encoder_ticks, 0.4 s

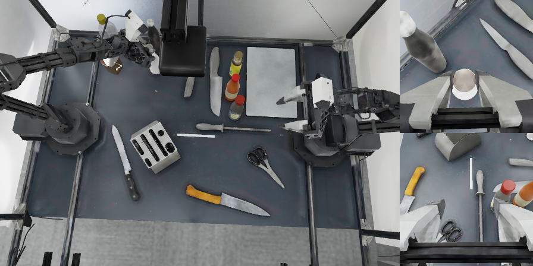R joints 0 -64 50 -2 48 2, 1 -244 298, -1 81 -58, 100 1 0, 62. L joints 44 -11 42 2 15 0, 276 179 160, 48 -50 -72, -72 -69 0, 25. Camera -267 -27 1037, 26 1 -96, 5 -100 0
2047,1321,2616,2028,2595,2074,62,2549,1927,2525,2066,2215,2045,25

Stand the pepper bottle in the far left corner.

2047,1321,2616,2028,2595,2074,62,2553,1933,2530,2072,2206,2037,0
